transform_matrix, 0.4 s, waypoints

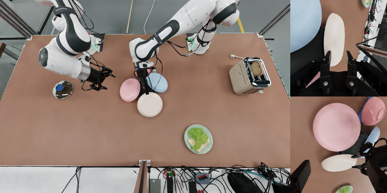R 489 -201 268, -13 45 -88, -68 61 41, 88. L 502 25 134, 73 21 -65, 62 18 76, 40. Camera 822 26 940, -33 -1 -94, 0 100 -1
right matrix: -0.724 -0.678 -0.130 0.489 -0.652 0.610 0.451 -0.201 -0.227 0.411 -0.883 0.268; gripper: 0.088
left matrix: -0.277 0.624 0.731 0.502 0.961 0.185 0.206 0.025 -0.007 0.759 -0.651 0.134; gripper: 0.040

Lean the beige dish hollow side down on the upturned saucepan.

right matrix: -0.723 -0.678 -0.130 0.489 -0.652 0.609 0.451 -0.201 -0.227 0.410 -0.883 0.268
left matrix: -0.279 0.629 0.726 0.500 0.960 0.181 0.211 0.028 0.001 0.756 -0.655 0.138
